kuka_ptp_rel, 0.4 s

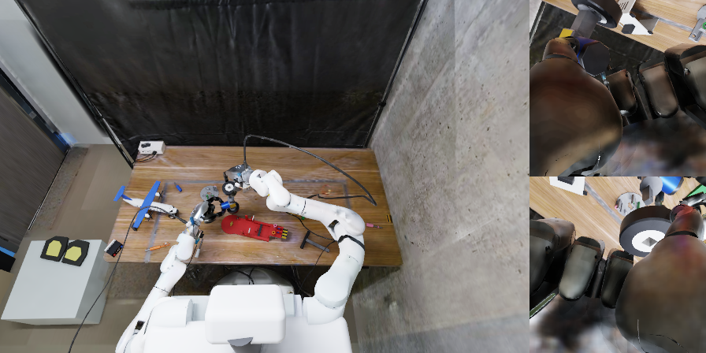R joints 13 -36 -64 -123 -18 -43 49, 526 88 330, -5 21 -98, -95 -31 -2, 61, tips -34 -127 241, -33 -202 243, -7 -144 142, 13 -146 138, 32 -150 128. L joints 78 35 5 -123 10 8 0, 510 136 184, 35 -82 -46, 92 39 1, 29, tips -33 150 232, -35 190 233, -12 152 144, 5 158 133, 24 162 123. Camera -106 -29 1373, 55 -2 -83, -2 -100 2

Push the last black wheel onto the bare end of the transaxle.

R: PTP_REL {A1 -0.62, A2 0.64, A3 -0.74, A4 1.19, A5 -0.48, A6 0.58, A7 -1.09}
R: GRIP(18.3)
L: GRIP(0.0)
